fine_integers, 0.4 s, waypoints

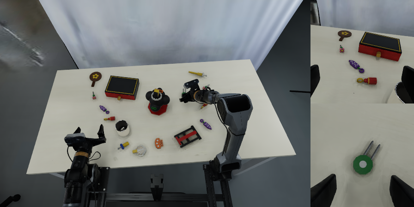R 432 -215 51, 59 21 -78, 33 -94 0, 64. L 182 294 188, 97 0 -24, 3 -99 10, 100. Camera -161 4 934, 53 -2 -85, -5 -100 -1
43249,-21546,5118,-28182,-4753,-9974,6438,18206,29414,18807,24283,1253,18924,9980

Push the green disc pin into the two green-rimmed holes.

43498,-21484,5268,-28131,-4782,-10117,6277,18208,29409,18818,24277,1256,18924,9980
